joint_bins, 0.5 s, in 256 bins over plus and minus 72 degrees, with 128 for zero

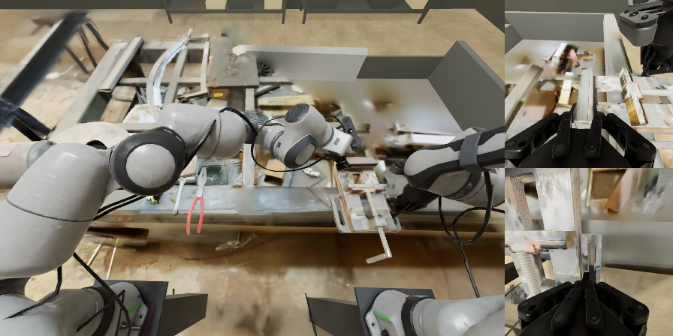R joints 20 2 -34 -161 9 150 -26, 298 -470 32, -20 11 -97, 4 -99 -12, 1. L joints -23 73 -44 -70 26 162 34, 490 -335 68, 4 -67 -74, -100 -6 0, 37. Camera 66 2 715, 51 2 -86, 2 -100 -1

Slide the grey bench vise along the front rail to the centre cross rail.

132 126 133 126 132 130 134 2 136 123 126 115 128 133 130 1
